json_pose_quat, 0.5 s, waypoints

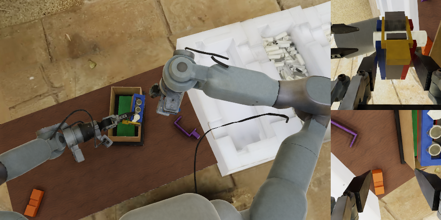R 461 -102 397, 17 14 -98, 43 88 20, 58. L 454 17 338, 15 -97 -21, 18 24 -95, 44. Camera 98 -5 1447, 29 -9 -95, -29 -96 0
{"right": {"position": [0.461, -0.102, 0.397], "rotation": [0.067, 0.226, 0.968, 0.089], "gripper": 0.058}, "left": {"position": [0.454, 0.017, 0.338], "rotation": [0.116, 0.027, 0.778, -0.617], "gripper": 0.044}}

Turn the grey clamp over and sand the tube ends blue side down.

{"right": {"position": [0.466, -0.055, 0.406], "rotation": [0.070, 0.208, 0.971, 0.098], "gripper": 0.057}, "left": {"position": [0.452, 0.000, 0.337], "rotation": [0.107, 0.024, 0.764, -0.636], "gripper": 0.000}}
